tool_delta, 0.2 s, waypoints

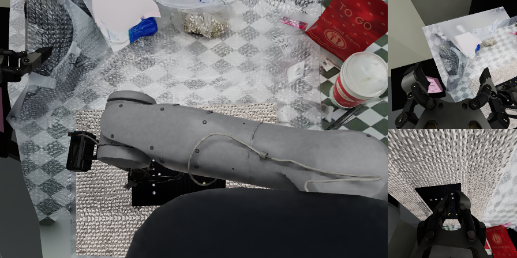R -92 981 148, 0 100 -2, 10 2 99, 13. L -288 789 319, 28 57 77, 94 2 -35, 121. Camera 1024, 0 98 20, 100 0 0

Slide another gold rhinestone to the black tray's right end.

R473506498500500500501
